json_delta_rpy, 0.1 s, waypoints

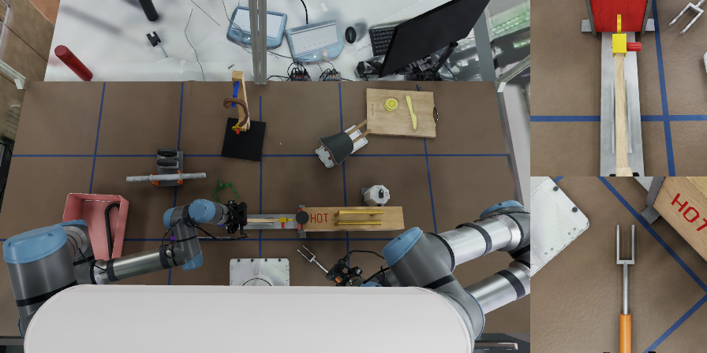R 41 -311 205, 7 7 -100, 74 -67 0, 36. L 282 78 138, 0 -35 -94, -100 0 0, 15. Camera 146 -32 1460, 23 0 -97, -1 -100 0

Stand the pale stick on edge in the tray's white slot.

{"right": {"position": {"x": -0.1, "y": -10.0, "z": -100.0}, "rotation": {"roll": 0.7, "pitch": -0.3, "yaw": -0.1}, "grip": 0.50}, "left": {"rotation": {"roll": 0.0, "pitch": 0.0, "yaw": 0.1}, "grip": 0.00}}
